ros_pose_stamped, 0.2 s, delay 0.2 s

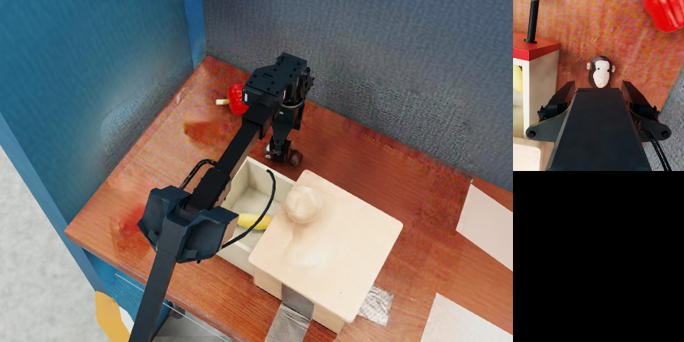R 454 82 68, -3 1 -100, 95 30 -2, 56. Camera 4 -193 879, 40 30 -87, 59 -81 0
pose: {position: {x: 0.4541, y: 0.0823, z: 0.0676}, orientation: {x: -0.591, y: -0.806, z: 0.003, w: 0.014}}
gripper: {position: 0.0555}

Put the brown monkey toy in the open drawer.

pose: {position: {x: 0.4536, y: 0.0843, z: 0.0662}, orientation: {x: -0.597, y: -0.802, z: -0.001, w: 0.019}}
gripper: {position: 0.0558}
